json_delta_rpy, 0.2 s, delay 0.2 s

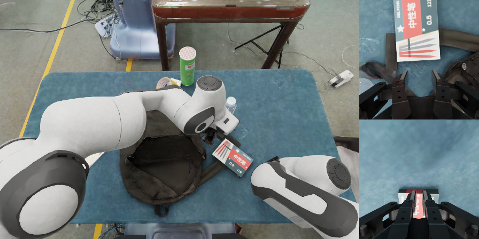R 331 -320 79, 16 19 -97, -74 68 1, 12. L 472 -165 76, -18 -17 -97, -71 71 0, 40. Camera 222 -31 861, 39 1 -92, -2 -100 -2

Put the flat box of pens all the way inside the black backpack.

{"right": {"position": {"x": 0.9, "y": -0.2, "z": -11.1}}, "left": {"position": {"x": -0.9, "y": -1.6, "z": -11.5}}}
